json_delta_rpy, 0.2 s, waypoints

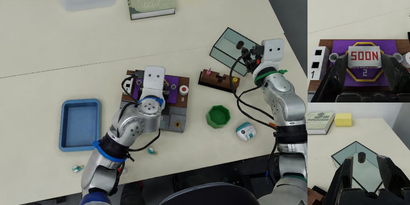R 409 -320 113, 94 -9 -34, -10 -100 0, 33. L 375 -28 80, 72 -26 -64, -35 -94 -2, 48. Camera 104 41 686, 34 -8 -94, -23 -97 0

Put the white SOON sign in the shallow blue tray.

{"right": {"position": {"x": 0.1, "y": 0.0, "z": 0.3}, "rotation": {"roll": -0.1, "pitch": 0.0, "yaw": 0.0}}, "left": {"position": {"x": -4.2, "y": 24.7, "z": 33.3}, "rotation": {"roll": -0.2, "pitch": 0.7, "yaw": 1.8}, "grip": 0.06}}
